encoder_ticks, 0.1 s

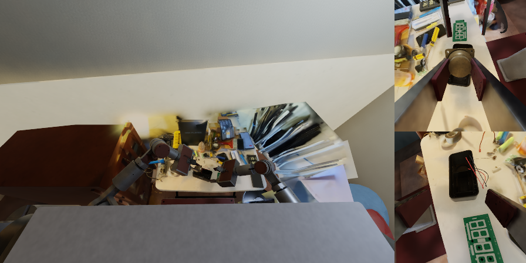R joints 104 -76 -114 -82 57 68 -49, 349 -100 71, 15 67 -73, 90 -39 -18, 80. L joints -98 -96 134 -92 -34 77 59, 381 4 115, -8 -65 -76, -97 21 -7, 27. Torso joints 22. Base. Camera 61 3 890, 61 -1 -79, -1 -100 0
3236,1188,752,1112,2694,2822,1487,80,928,960,3576,996,1662,2924,2721,27,22,0,0,2048

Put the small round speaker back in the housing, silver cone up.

3259,1172,793,1193,2798,2878,1506,74,953,996,3528,996,1539,2848,2796,21,22,0,0,2048
